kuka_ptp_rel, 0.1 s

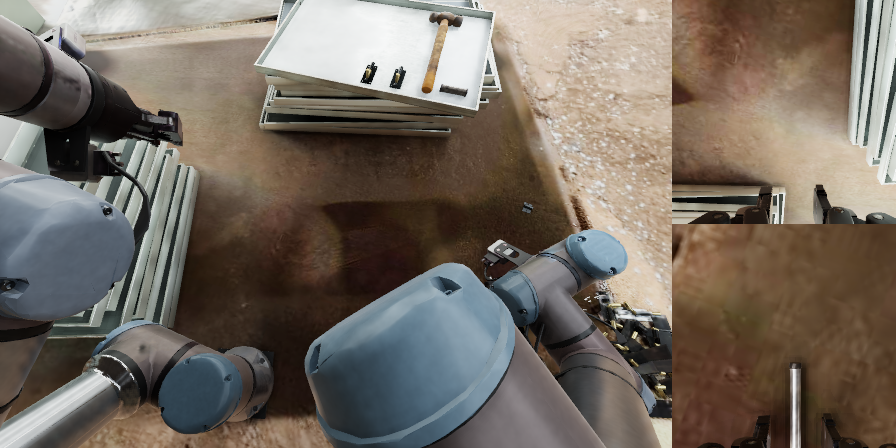R joints 31 -109 154 -135 -90 -66, 236 -377 21, 0 0 -100, -13 99 0, 38. L joints 72 -126 113 -102 -80 -16, 375 306 401, 45 3 -89, -2 100 3, 31. Camera 75 0 750, 41 5 -91, 6 -100 -3

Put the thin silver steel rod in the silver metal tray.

R: GRIP(0.2)
L: GRIP(31.6)
